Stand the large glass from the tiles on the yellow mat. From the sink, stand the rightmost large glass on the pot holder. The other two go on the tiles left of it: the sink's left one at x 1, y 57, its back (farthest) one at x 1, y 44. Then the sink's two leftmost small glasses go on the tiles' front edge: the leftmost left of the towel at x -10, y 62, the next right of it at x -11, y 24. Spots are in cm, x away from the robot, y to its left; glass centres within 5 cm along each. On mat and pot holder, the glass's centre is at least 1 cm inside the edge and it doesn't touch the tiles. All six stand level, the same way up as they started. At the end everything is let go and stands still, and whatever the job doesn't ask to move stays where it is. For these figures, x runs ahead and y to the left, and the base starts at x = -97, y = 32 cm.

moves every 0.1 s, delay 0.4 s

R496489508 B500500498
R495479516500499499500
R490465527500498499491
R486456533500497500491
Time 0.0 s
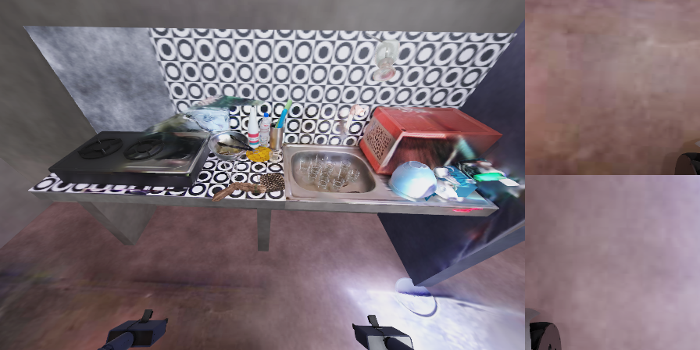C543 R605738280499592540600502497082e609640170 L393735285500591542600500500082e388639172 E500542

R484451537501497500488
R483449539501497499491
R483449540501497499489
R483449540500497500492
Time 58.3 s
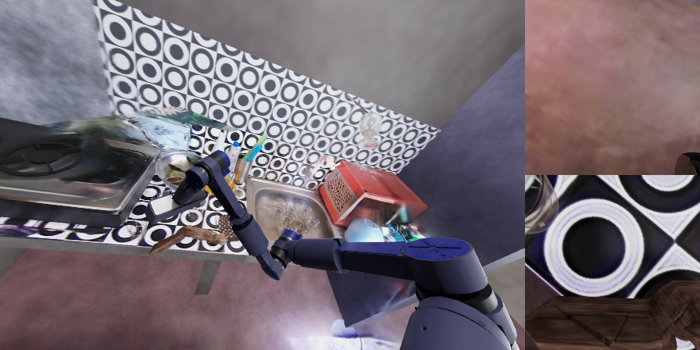C535 R470636353471591530572500570071e558625319 L387735209474591533578500562082e453639117 E459544

R561502531500508500500
R561502531500509500500
R560502531500509500500
R560502531500508499500
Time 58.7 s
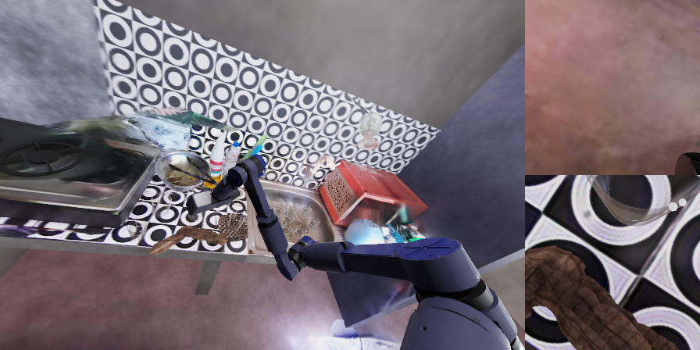C535 R495637367475591533580501560071e574629323 L387735209474591533578500562082e453639117 E459544

R560502531500509499500
R560502531500509500500
R560503531500508500500
R560507531500509500500
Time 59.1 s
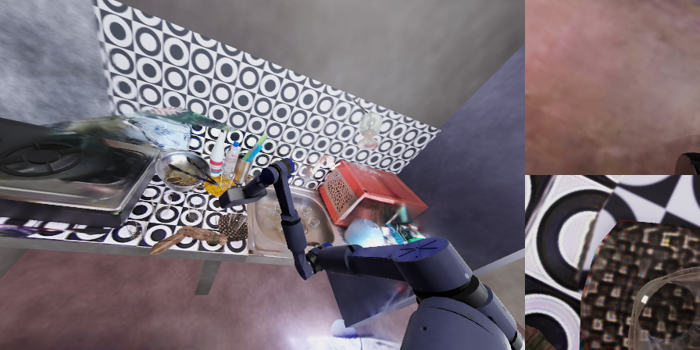C535 R520638380479591535587500550071e591631326 L387735209474591533578500562082e453639117 E459544

R559510530500509500500
R558516529500509500500
R557521529500508500500
R556523529500508500500
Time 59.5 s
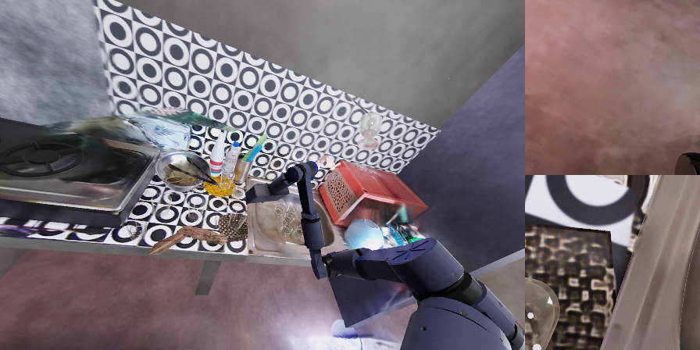C535 R544640394484591538592501538071e606632326 L387735209474591533578500562082e453639117 E459543

R556523528500509500500
R551527528500509500500
R546530528500508500500
R531533525500505499500
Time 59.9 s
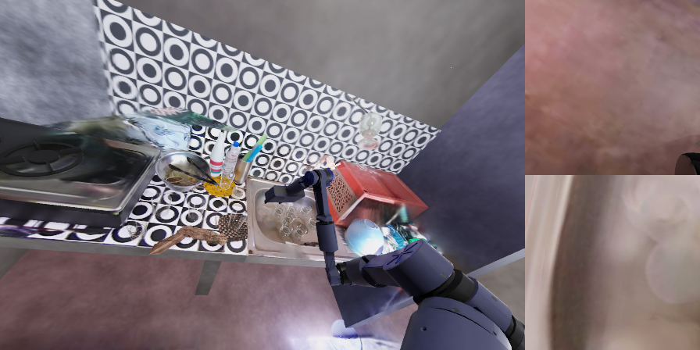C535 R568648407488591539596501527071e618632322 L387735209474591533578500562082e453639117 E459543

R518535522
R507530516
R500523511
R499512505
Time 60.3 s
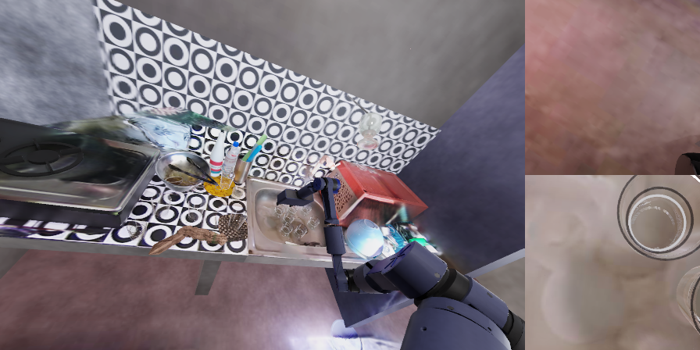C535 R587660419493591541599501516071e624633318 L387735209474591533578500562082e453639117 E459543

R500503501
hold
hold
R497505505
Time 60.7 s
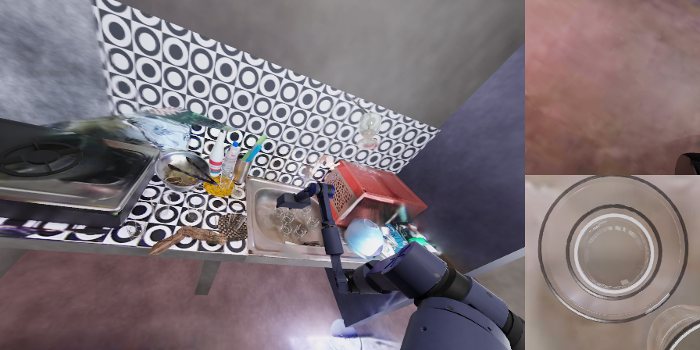C535 R589670423494591540599500516071e624633318 L387735209474591533578500562082e453639117 E459543

R495511509500501501500
R496514509
R498515508
R499514506
R499513506
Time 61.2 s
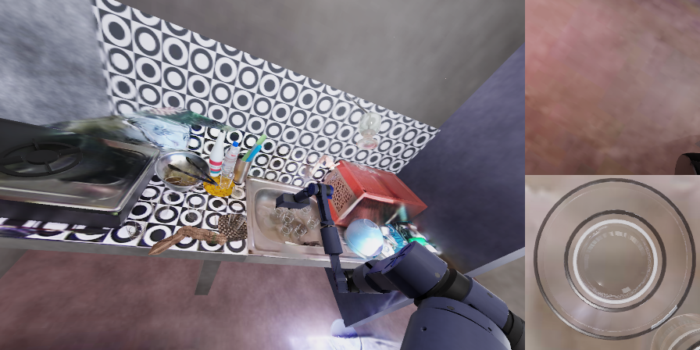C535 R588672426493591540599500515071e623633318 L387735209474591533578500562082e453639117 E459543

R499507504500500500473
R500502501500500500473
R500500500500500500484
R500500500500500500488
